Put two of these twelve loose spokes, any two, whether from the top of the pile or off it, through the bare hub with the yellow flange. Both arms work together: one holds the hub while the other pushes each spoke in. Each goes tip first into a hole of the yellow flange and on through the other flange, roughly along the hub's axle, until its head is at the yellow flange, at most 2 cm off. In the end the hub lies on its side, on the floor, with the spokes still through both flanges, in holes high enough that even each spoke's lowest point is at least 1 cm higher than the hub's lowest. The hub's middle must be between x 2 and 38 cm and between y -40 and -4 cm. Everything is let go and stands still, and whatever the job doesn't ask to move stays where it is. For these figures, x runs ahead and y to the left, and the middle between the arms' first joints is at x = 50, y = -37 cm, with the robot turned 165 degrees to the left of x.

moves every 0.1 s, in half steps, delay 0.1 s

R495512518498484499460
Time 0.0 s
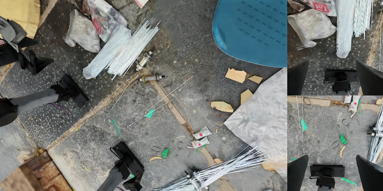C615 R466612150531589533569502428087 L362612257532589533571501430087

R487524535493468496460
R482534548490456494476
R483536550490452492500
R484536548490450492500
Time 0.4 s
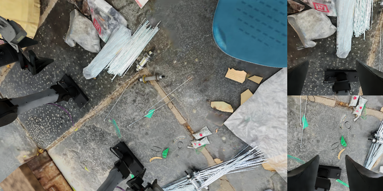C615 R463616156527590535580499440047 L362612257532589533571501430087

R484536548487450491500
R485538550487450491500
R485538550487450491500
R484538548488450493500
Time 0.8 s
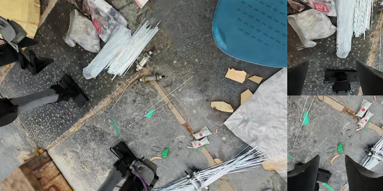C615 R460622165520591536593494463047 L362612257532589533571501430087

R484538548487448491500
R487538549489448491500
R487540549489448491500
R487540549489448491500
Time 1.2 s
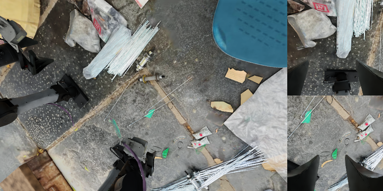C615 R457628173514592536599489490047 L362612257532589533571501430087

R485540550487448491500
R483538550487448491500
R483538550489448491500
R485538550489448491500
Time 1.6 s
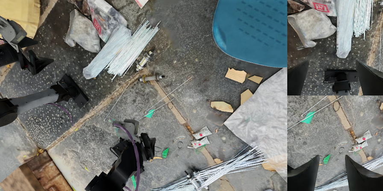C615 R453634181507594532597486518047 L362612257532589533571501430087

R487538549489448491500
R487538551489448491500
R488534553491448490500
R486530556493446489500
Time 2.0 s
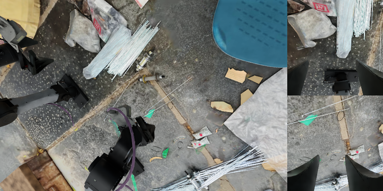C615 R450641188501596527589487544047 L362612257532589533571501430087

R489524559495446489500
R490522563497446488500
R490522563497446488500
R488524561495446489500
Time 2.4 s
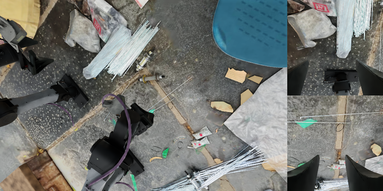C615 R446648196497598521573488567047 L362612257532589533571501430087

R488524561495446489500
R488524561495446489500
R489526557493446489500
R486526556493446489500
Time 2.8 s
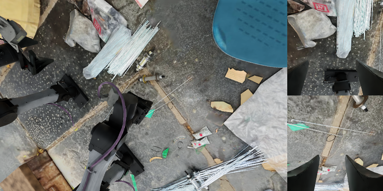C615 R444654205496599516552489585047 L362612257532589533571501430087

R486528556493446489500
R486526556493446489500
R486526556493446489500
R486528556493446489500
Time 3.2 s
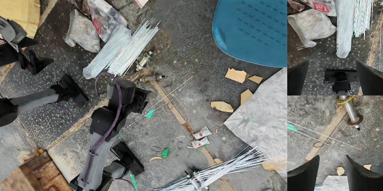C615 R441659213496599510527492596047 L362612257532589533571501430087

R486530556491444490500
R486532556491446490500
R487530551493450491500
R490522540496462493500
